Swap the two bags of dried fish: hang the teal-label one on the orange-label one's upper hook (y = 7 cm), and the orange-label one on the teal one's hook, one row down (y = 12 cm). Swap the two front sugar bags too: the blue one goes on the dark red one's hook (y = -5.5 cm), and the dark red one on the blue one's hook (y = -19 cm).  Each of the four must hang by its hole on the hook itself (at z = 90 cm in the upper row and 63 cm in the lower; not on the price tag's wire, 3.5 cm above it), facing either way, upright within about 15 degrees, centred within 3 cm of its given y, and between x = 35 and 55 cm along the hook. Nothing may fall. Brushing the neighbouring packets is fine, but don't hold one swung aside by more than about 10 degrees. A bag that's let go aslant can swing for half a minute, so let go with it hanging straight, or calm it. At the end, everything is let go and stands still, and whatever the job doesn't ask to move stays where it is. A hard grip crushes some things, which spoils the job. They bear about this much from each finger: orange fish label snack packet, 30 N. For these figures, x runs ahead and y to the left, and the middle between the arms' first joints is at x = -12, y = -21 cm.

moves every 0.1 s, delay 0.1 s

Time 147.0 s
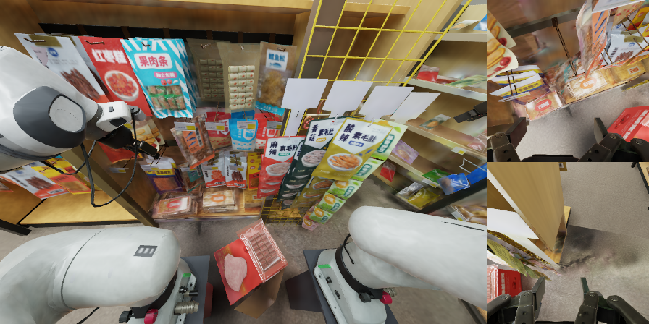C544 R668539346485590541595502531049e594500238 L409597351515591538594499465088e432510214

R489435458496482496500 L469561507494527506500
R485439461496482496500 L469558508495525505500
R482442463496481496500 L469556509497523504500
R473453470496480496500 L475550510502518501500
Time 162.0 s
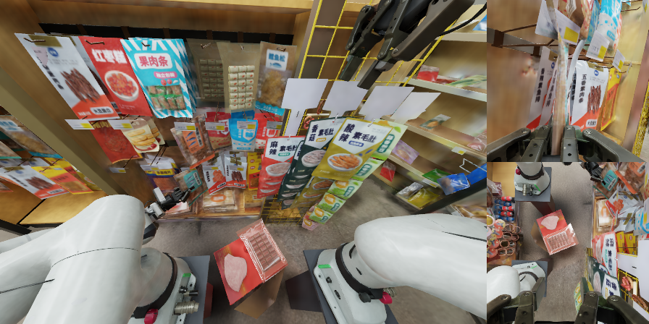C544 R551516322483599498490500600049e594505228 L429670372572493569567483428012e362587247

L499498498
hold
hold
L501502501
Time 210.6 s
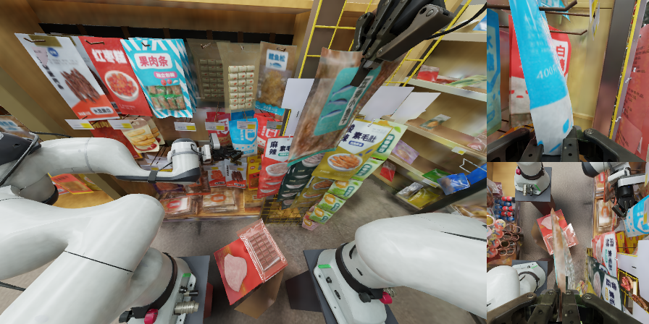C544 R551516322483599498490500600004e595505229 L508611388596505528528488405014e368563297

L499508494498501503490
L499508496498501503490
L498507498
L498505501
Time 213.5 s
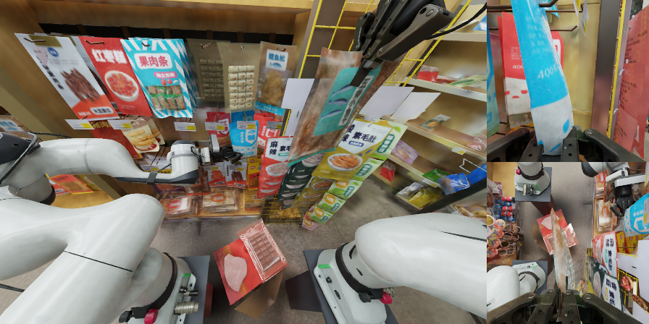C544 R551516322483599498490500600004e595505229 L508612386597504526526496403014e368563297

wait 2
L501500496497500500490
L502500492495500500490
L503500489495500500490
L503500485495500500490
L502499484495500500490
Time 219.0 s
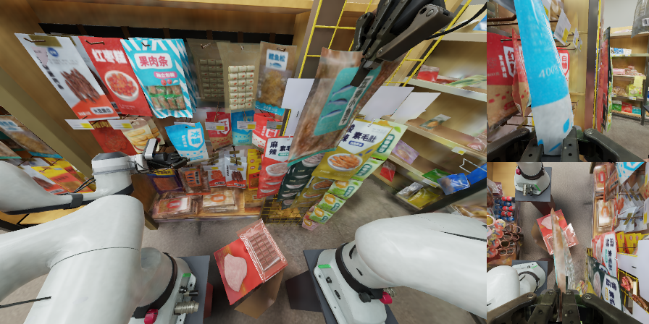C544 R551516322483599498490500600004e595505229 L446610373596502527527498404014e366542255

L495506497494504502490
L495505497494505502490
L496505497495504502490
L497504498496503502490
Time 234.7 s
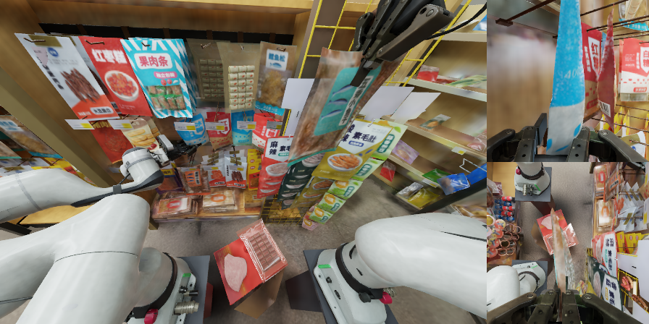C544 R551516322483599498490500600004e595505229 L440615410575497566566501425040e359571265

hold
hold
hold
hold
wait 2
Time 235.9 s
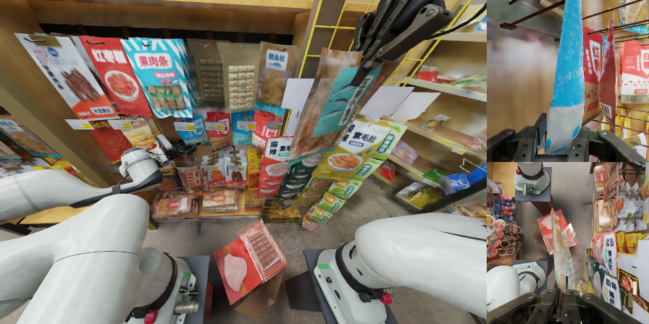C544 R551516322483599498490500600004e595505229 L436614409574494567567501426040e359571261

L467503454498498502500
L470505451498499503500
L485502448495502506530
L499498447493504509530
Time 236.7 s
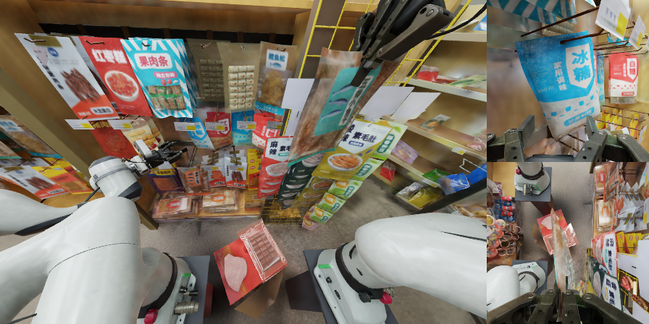C544 R551516322483599498490500600004e595505229 L429607389573497568568503427070e363559241

L562510486490500506500
L567510498492499503500
L560508513495499502500
L551505525
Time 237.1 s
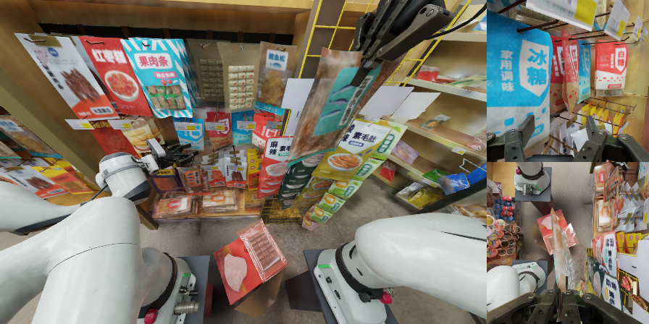C544 R551516322483599498490500600004e595505229 L447609387574508567567501426070e363560245

L536502527e488566540
L523502525500497497500e493558532
L510501517500497498500
L501502509500497498500
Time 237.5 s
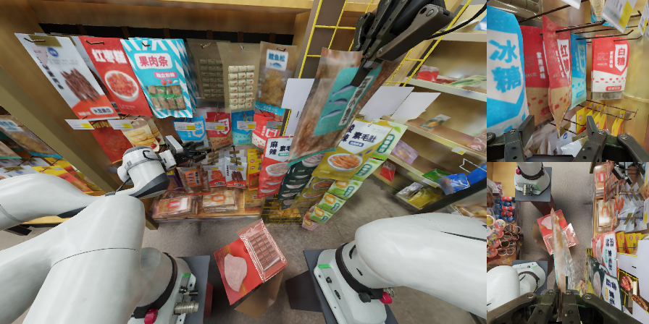C544 R551516322483599498490500600004e595505229 L458609394574507567567500426070e360572256

L497504503
L496506499
L496506499
L497506498
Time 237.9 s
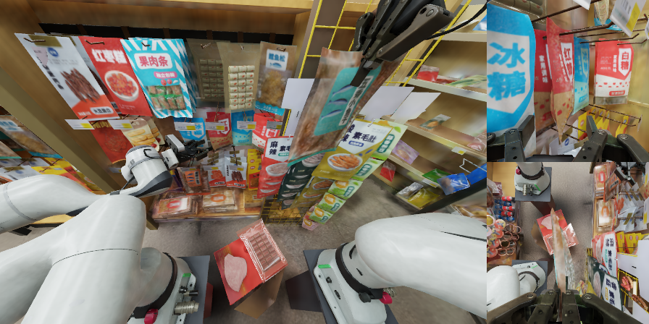C544 R551516322483599498490500600004e595505229 L458609396573506568568500426070e359576257

L497505498
L499503498
L500501498
L501499498
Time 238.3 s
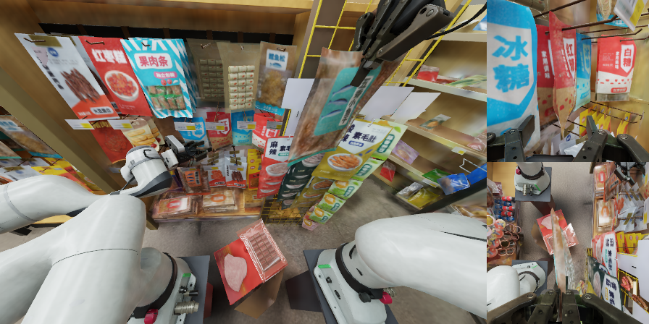C544 R551516322483599498490500600004e595505229 L457610396573507568569500427070e359576257

L501499498
L501499498
L501499498
L501499498
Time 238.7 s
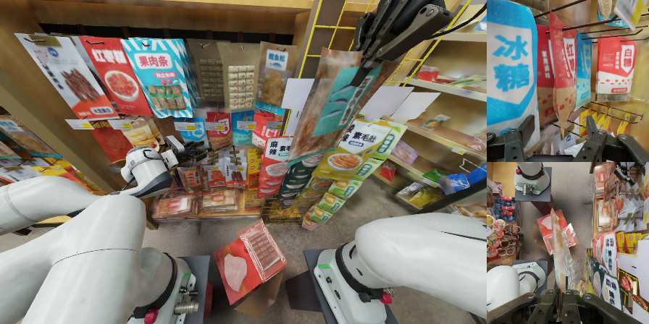C544 R551516322483599498490500600004e595505229 L457610395572507569569499427070e359577257

hold
hold
hold
hold
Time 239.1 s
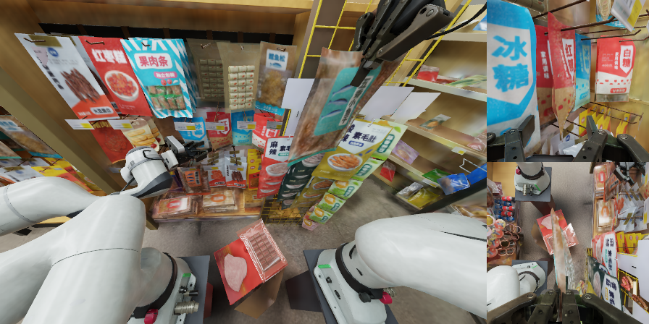C544 R551516322483599498490500600004e595505229 L457610395572507569569499427070e359578257

hold
L506500506
L512499512
L519499518
L524499523
L523499526501503500494
L520499528501505499494
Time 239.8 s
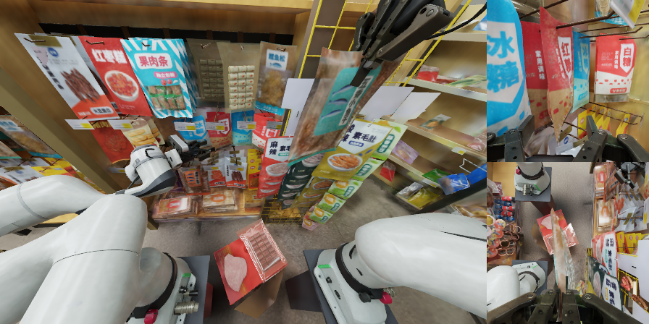C544 R551516322483599498490500600004e595505229 L462610397573507568568500427070e360581262

L517500528501506500482
L516500527500507500488
L515501523500508501477
L514502520499508502488
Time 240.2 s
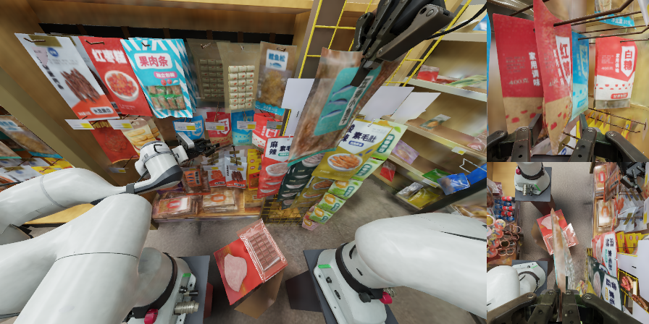C544 R551516322483599498490500600004e595505229 L468609404576504565565499424052e360582271

L510503515498507503489
L508504512498507503500
L505504508497505503460
L502504506497504502460
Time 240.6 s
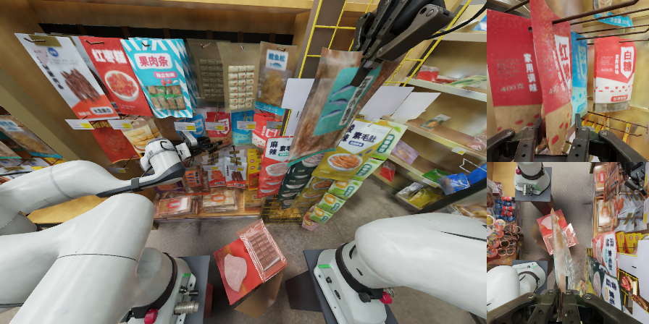C544 R551516322483599498490500600004e595505229 L470609407579504562562501421040e361580276

L501504505497503502461
L501503504498503501476
L501503505498503501485
L501503505498503501485
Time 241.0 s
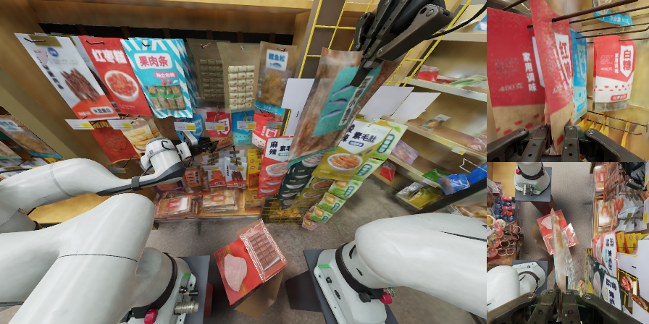C544 R551516322483599498490500600004e595505229 L471609407579504561561501421016e361577277

L500503504497503502485
L500503504497502502490
L499503503498501502490
L499503502
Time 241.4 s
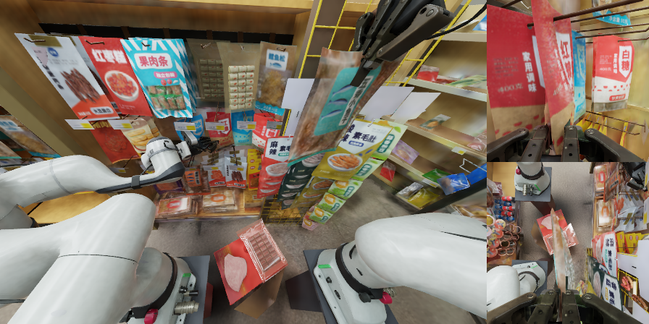C544 R551516322483599498490500600004e595505229 L471609408581506559559500419015e361574278

L499502501
L499500500
L500497500
L500497500
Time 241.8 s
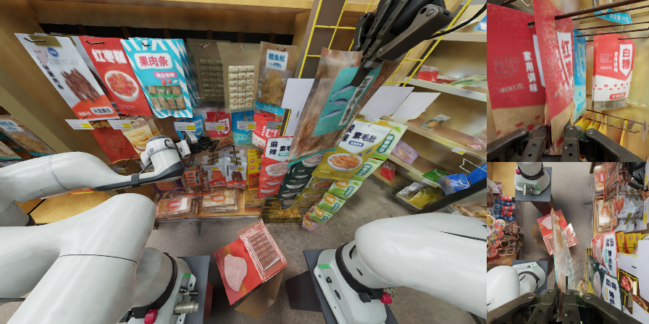C544 R551516322483599498490500600004e595505229 L471609408581507559559500419015e361572279

L500497500
L499497500
L499497500
L500497499
L500497499
L500497499
L500497499
L500498498
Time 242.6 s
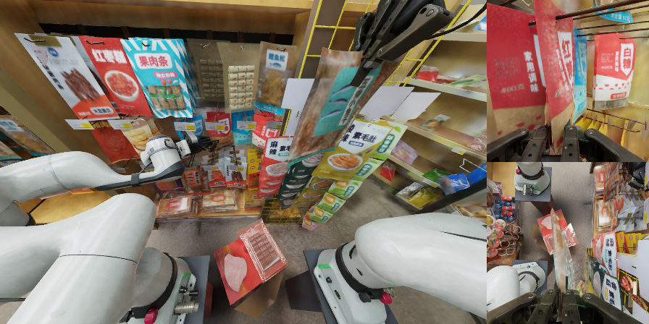C544 R551516322483599498490500600004e595505229 L470609408580508559559500419015e361572279

L501497498
L501497498
L504496500501500498490
L506495502502500497490
L506495502502500497490
L506495502502500497490
L508495493500505496490
L509495484497510495490
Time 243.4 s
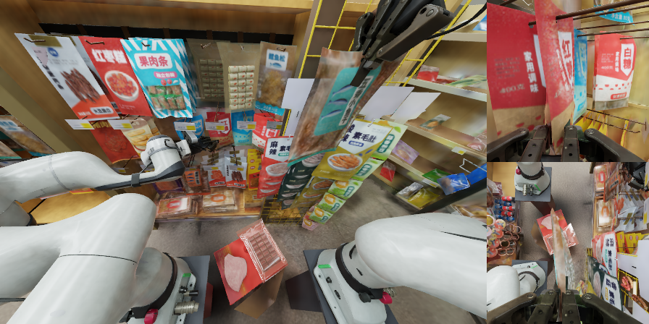C544 R551516322483599498490500600004e595505229 L471609408580507559559500419015e361571279

L509495474495514494490
L505498467493516497490
L497500460491516502490
L492501455490516507490
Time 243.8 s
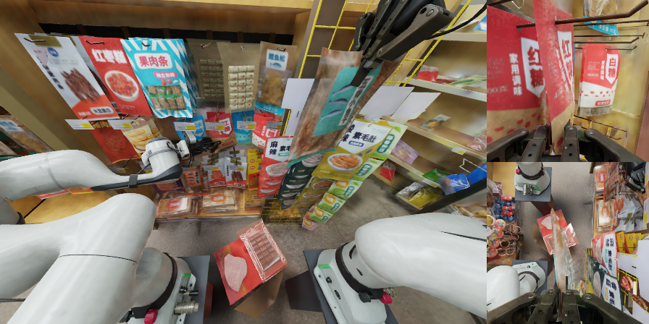C544 R551516322483599498490500600004e595505229 L475608402587503549549491413015e362563278

L489502449489516510490
L488503445488516512490
L491503457491512510490
L493503470494508508490
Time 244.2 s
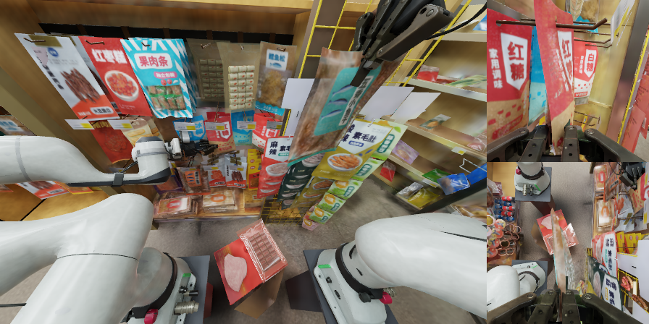C544 R551516322483599498490500600004e595505229 L472607390592513536538485409015e365546273

L496502483497505505490
L498499491498504502490
L498496495
L498496496
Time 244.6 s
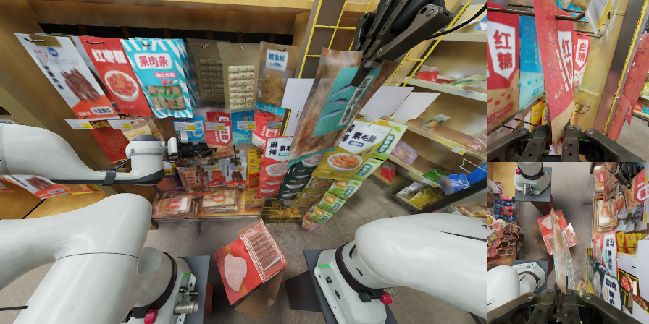C544 R551516322483599498490500600004e595505229 L472609387592518534537484408015e369537271

L498496496
L497497498
L497498500
L497499502
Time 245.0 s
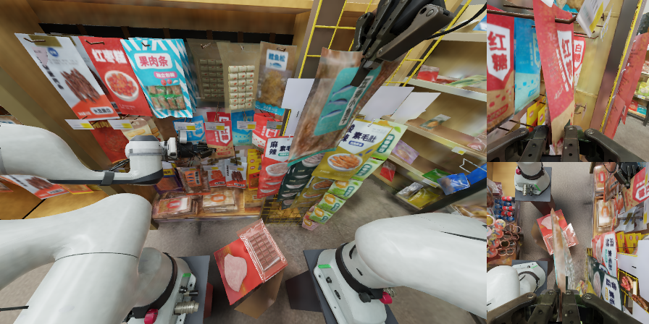C544 R551516322483599498490500600004e595505229 L472608385593518531534484407015e369537271

L497499503
L498498503
L499498503
L500499502
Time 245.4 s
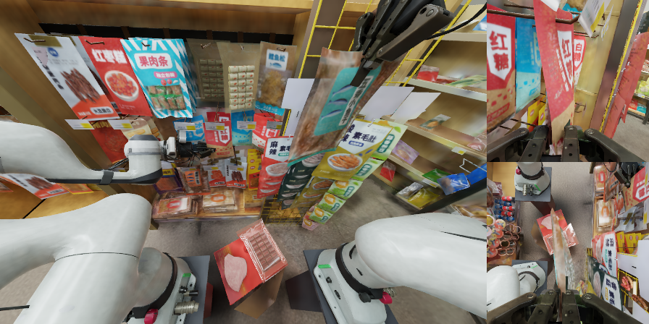C544 R551516322483599498490500600004e595505229 L471608386593518531534484407015e370536271

hold
hold
hold
hold
hold
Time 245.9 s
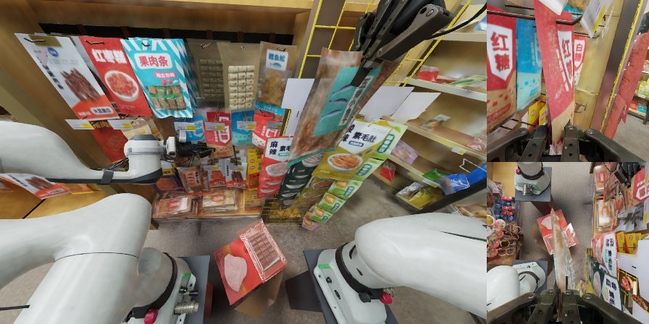C544 R551516322483599498490500600004e595505229 L471608386593518531534484407015e370536271

hold
hold
hold
hold
hold
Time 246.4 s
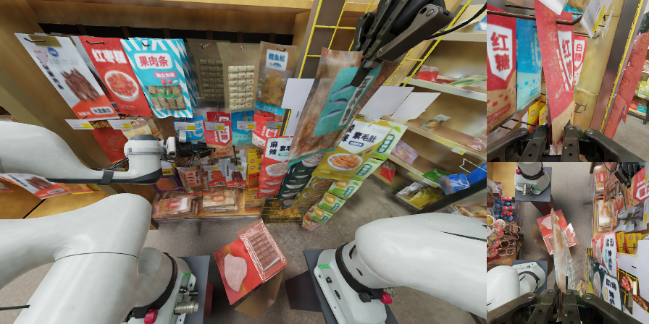C544 R551516322483599498490500600004e595505229 L471608386593518531534484407015e370536271

hold
L501499499499501499490
L501498497498502498490
L501498493498502499490
L500500491
L499501489
L499501486
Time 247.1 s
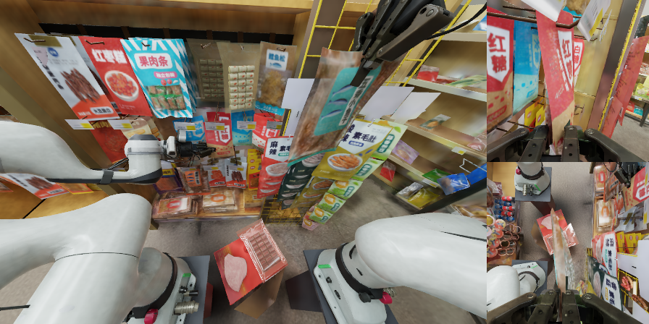C544 R551516322483599498490500600004e595505229 L472607385594517530533482407015e370536270

L499501484
L499500483
L499498483
L499497483
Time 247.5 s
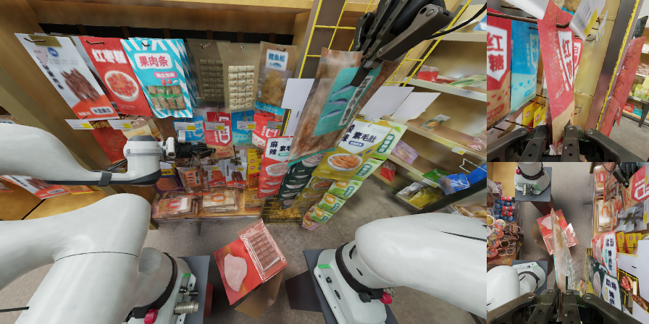C544 R551516322483599498490500600004e595505229 L472607383594517530533481407015e369535269

L500496483
L501495482
L502495481
L503496480
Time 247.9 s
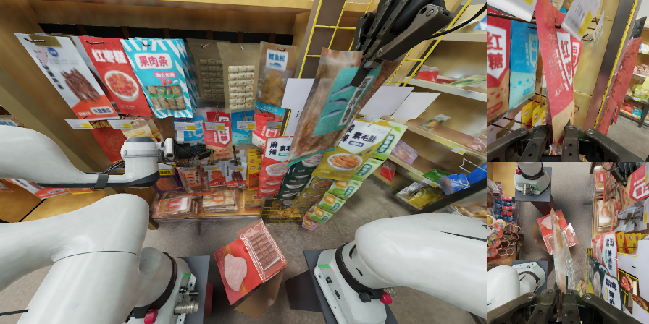C544 R551516322483599498490500600004e595505229 L471607381594517531534480408015e370535266

L504496476
L505497473
L506497475502502501490
L507498478502503501490
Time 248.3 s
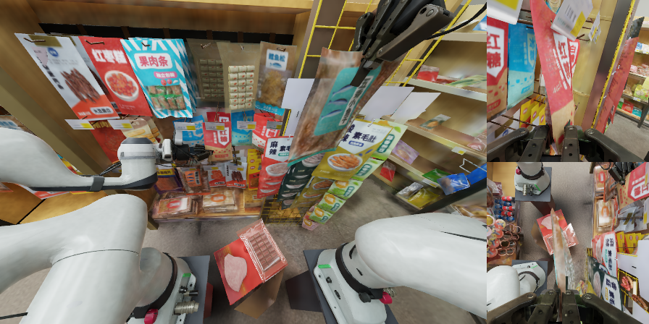C544 R551516322483599498490500600004e595505229 L470606377593517531534480408015e370534263

L507499482502503501490
L504501487502502502490
L503502490502502502490
L503502490502502502490
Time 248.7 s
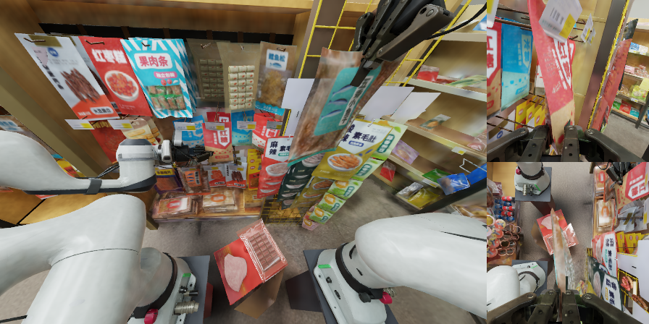C544 R551516322483599498490500600004e595505229 L471605375594516530533480408015e370533260

L503502491502502502490
L502503492
L500503496
L497503500
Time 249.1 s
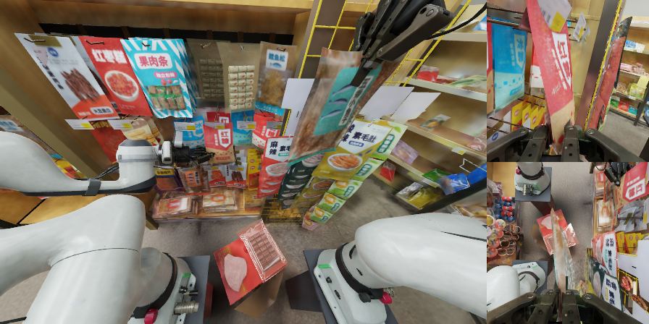C544 R551516322483599498490500600004e595505229 L473605372594517528531482407015e371533260

L496501502
L497500503
L498499503
L499499503
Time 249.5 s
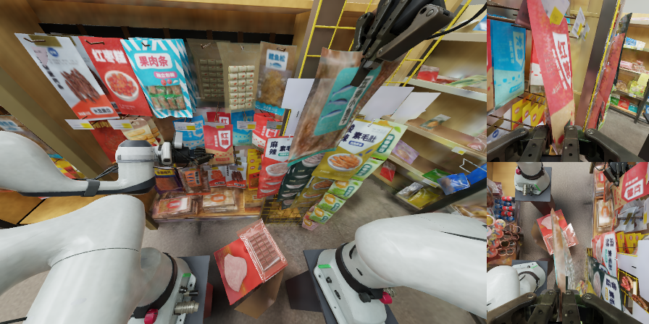C544 R551516322483599498490500600004e595505229 L472606372594518529532482407015e371532259

L499498503
L499498503
L499498503
L500499502
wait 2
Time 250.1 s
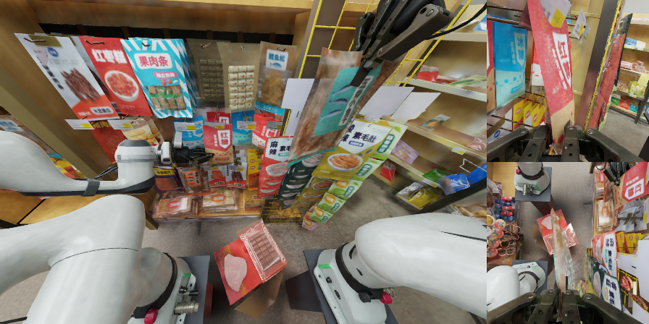C544 R551516322483599498490500600004e595505229 L472606373594518529532482407015e371533260

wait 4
L510502492503500497490
L519504482507500495490
L536504479508500495490
L550502481507499494490
L563498490505497494490
L572495497503497494490
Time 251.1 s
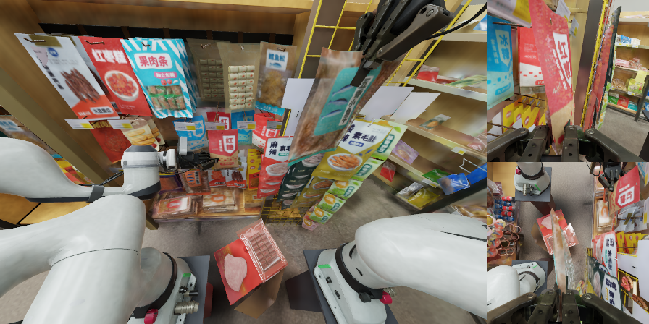C544 R551516322483599498490500600004e595505229 L482609367595515528530488405015e368539264

L571493503502497495490
L566492507501498495490
L549490513500498495490
L533489520500497496490
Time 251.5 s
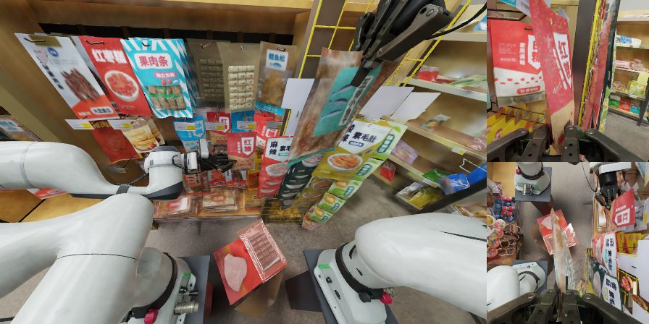C544 R551516322483599498490500600004e595505229 L503609367595514527529489405015e364554277

L514490524500496497490
L503493523500496498490
L499495517501497499490
L498496511
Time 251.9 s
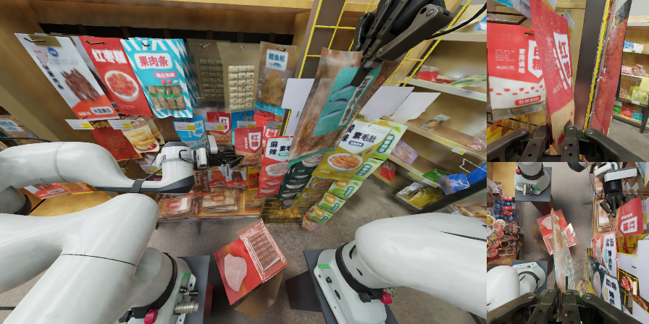C544 R551516322483599498490500600004e595505229 L506607374595511529531488406015e364561286

L500497505
L502497501
L503497499
L504497498
